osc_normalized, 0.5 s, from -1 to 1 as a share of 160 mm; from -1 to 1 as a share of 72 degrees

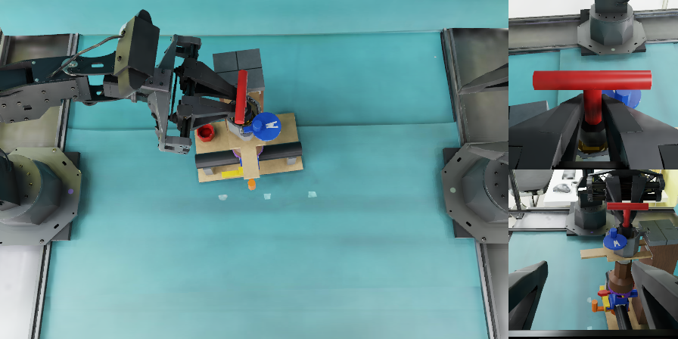R 1 -230 403, 0 99 -14, 100 0 -1, 60. L 68 27 302, -6 -97 -25, -100 7 -3, 10. Camera -158 -3 784, 26 2 -96, 0 -100 -2

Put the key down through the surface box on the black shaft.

[0.000, 0.000, 0.000, 0.000, 0.000, 0.000, -0.77, 0.002, -0.009, -0.062, 0.000, 0.000, 0.000, 1.00]
